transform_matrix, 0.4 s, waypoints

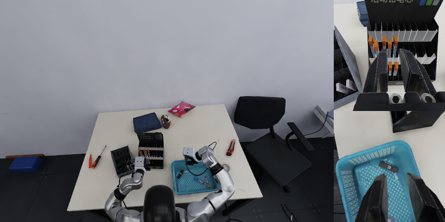R 291 -150 177, 11 57 -81, 97 -24 -3, 27. L 336 113 172, 92 -10 -37, -11 -99 0, 15. Camera -92 -32 1077, 67 -2 -75, -7 -100 -3
right matrix: 0.215 0.970 0.115 0.291 0.783 -0.241 0.573 -0.150 0.583 -0.033 -0.811 0.177; gripper: 0.027
left matrix: 0.366 -0.111 0.924 0.336 -0.039 -0.994 -0.104 0.113 0.930 0.002 -0.368 0.172; gripper: 0.015

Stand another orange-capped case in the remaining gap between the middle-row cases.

done
